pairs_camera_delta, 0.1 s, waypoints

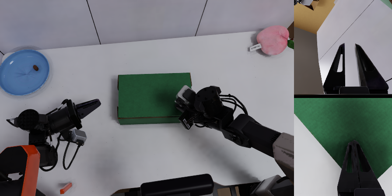R 103 27 803, -55 -19 81, 64 -72 26, 0. L -155 15 737, 88 -44 18, -38 -42 83, 15. Camera 870, 0 -34 -94

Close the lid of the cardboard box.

R: position x=+0 y=+2 z=+6 rotation rx=+0.4 ry=-0.3 rz=+0.1 | L: position x=+0 y=-1 z=-1 rotation rx=+0.8 ry=-0.1 rz=+0.2 grip=+1
